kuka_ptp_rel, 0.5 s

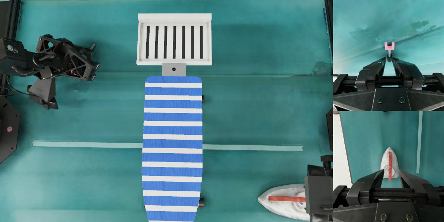R joints 52 -23 50 -21 53 65, -153 -268 120, 2 35 -94, 100 -5 0, 31. L joints 31 2 61 107 17 49, 210 226 16, 49 -30 -82, 52 86 0, 12. Camera -164 5 799, 27 1 -96, 0 -100 -1

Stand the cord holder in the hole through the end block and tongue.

R: GRIP(31.8)
L: PTP_REL {A1 -0.85, A2 -6.53, A3 -0.94, A4 -24.32, A5 1.21, A6 25.01}
L: GRIP(0.0)
